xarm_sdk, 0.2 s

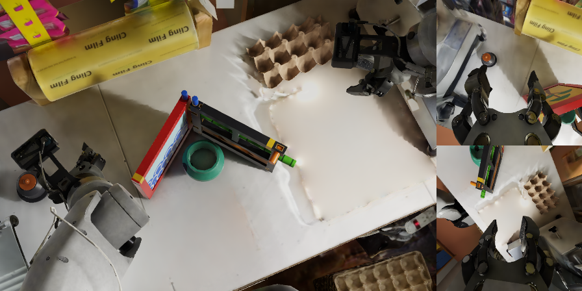R 452 -366 286, 27 39 -88, 84 -54 1, 49. L 532 171 194, 71 25 -66, 36 -93 3, 79. Camera 200 2 1063, 28 -12 -95, -39 -92 0
right.set_servo_cartesian([451.9, -366.2, 285.8, 179.1, -28.3, 57.8])
right.set_gripper_position(346)
left.set_servo_cartesian([532.2, 170.7, 193.6, 177.8, -48.6, 22.6])
left.set_gripper_position(558)

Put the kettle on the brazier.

right.set_servo_cartesian([452.1, -366.0, 286.1, 179.1, -28.4, 57.8])
right.set_gripper_position(352)
left.set_servo_cartesian([536.4, 180.8, 188.4, 177.6, -47.9, 26.7])
left.set_gripper_position(562)
